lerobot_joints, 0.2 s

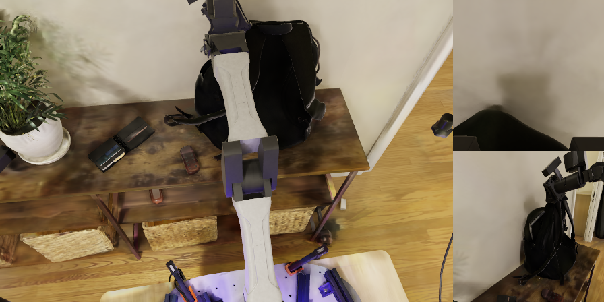R joints 0 143 151 -25 15 -28, 678 -65 421, 93 -26 -27, -9 -85 52, 25. Camera -70 93 999, 54 -9 -84, -16 -99 1
{"j1.pos": -0.1, "j2.pos": 143.3, "j3.pos": 151.2, "j4.pos": -24.5, "j5.pos": 15.0, "j6.pos": -28.1, "grip.pos": 34}

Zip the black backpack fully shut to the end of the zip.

{"j1.pos": -0.7, "j2.pos": 143.8, "j3.pos": 152.1, "j4.pos": -24.7, "j5.pos": 13.2, "j6.pos": -28.7, "grip.pos": 26}
